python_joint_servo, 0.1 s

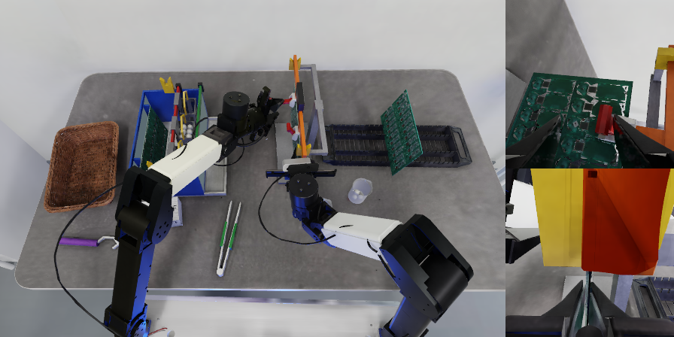R joints 40 105 48 46 38 6, 432 -81 158, 98 4 -17, 4 -100 0, 2. L joints -26 128 100 9 16 -82, 559 -31 176, 67 -65 -35, 25 -24 94, 41. Camera -7 5 870, 47 4 -88, 4 -100 -2
right.servo_j([0.691, 1.835, 0.832, 0.811, 0.660, 0.113])
right.gripper.move(0.002)
left.servo_j([-0.462, 2.239, 1.741, 0.155, 0.272, -1.440])
left.gripper.move(0.041)

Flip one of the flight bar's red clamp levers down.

right.gripper.move(0.000)
left.servo_j([-0.457, 2.240, 1.730, 0.136, 0.275, -1.433])
left.gripper.move(0.042)
